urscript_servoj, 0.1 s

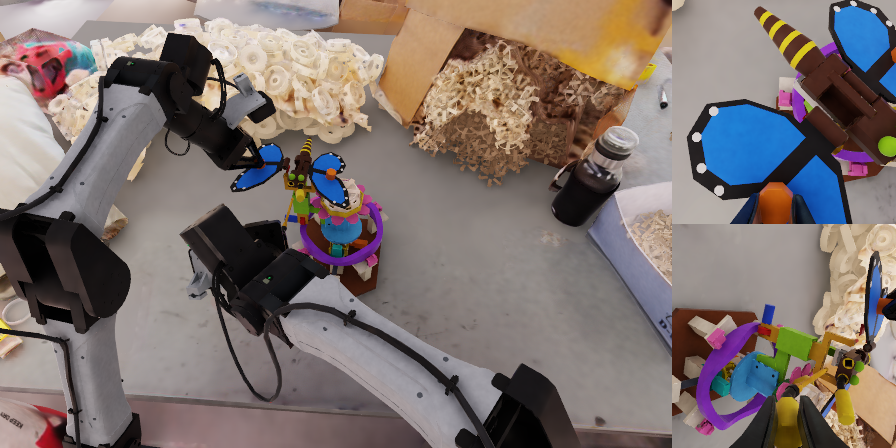R joints 56 86 73 -33 34 -66, 303 50 234, 78 16 -60, 57 23 79, 12. L joints -6 118 126 -73 26 34, 467 111 244, 34 -47 -81, -73 -68 10, 16. Camera -48 -95 761, 60 7 -80, 12 -99 0
servoj([0.9766, 1.5072, 1.2738, -0.5845, 0.5904, -1.1520]) # right
rq_move(223) # right
servoj([-0.0969, 2.0650, 2.2000, -1.2673, 0.4575, 0.5864]) # left
rq_move(214) # left

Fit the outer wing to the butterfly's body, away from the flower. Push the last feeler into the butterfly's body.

servoj([0.9734, 1.5038, 1.2788, -0.5440, 0.5813, -1.1764]) # right
rq_move(255) # right
servoj([-0.0935, 2.0719, 2.2100, -1.2706, 0.4564, 0.5856]) # left
rq_move(254) # left
